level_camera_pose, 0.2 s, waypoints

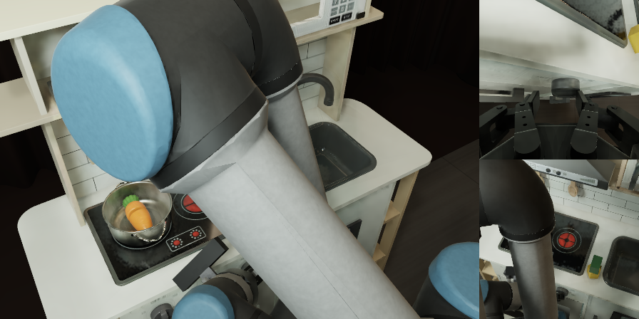R 16 728 474, 22 72 66, 70 -59 41, 46. Camera 671, 0 68 74, 100 0 0
R504682369522572566570441541046

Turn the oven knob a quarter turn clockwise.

R505683369516577562574449544046
